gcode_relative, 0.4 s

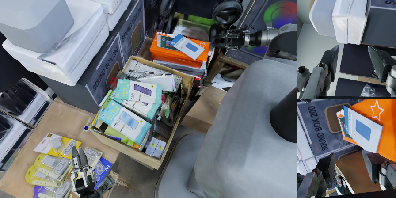R 191 -493 273, 92 21 -34, -36 6 -93, 44. L 414 214 373, 73 -67 13, 4 -15 -99, 45. Camera 173 213 955, 20 -39 -90, -89 -46 0

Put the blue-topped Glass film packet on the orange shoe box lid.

M2
